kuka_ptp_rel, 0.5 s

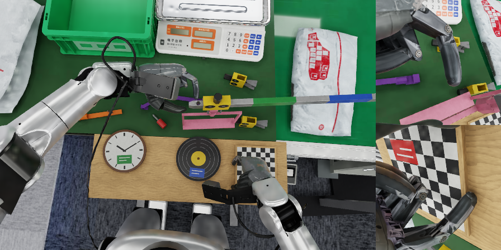R joints 2 -14 30 -104 68 45 16, 258 -156 17, -20 0 -98, 98 -1 -20, 58, tips 74 120 120, 70 160 133, 26 100 80, 22 99 84, 8 124 87. L joints -58 6 -64 -46 6 -33 -26, 404 -10 228, -52 -69 -50, -79 61 -2, 30, tips 41 -132 115, 23 -139 147, -11 -109 87, -17 -112 85, -26 -133 88. Camera 209 -22 908, 20 2 -98, 9 -100 0

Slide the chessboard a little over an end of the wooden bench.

R: PTP_REL {A1 0.43, A2 -2.17, A3 -1.40, A4 -0.67, A5 -0.97, A6 -0.40, A7 -1.55}
R: GRIP(57.6)
L: GRIP(33.6)
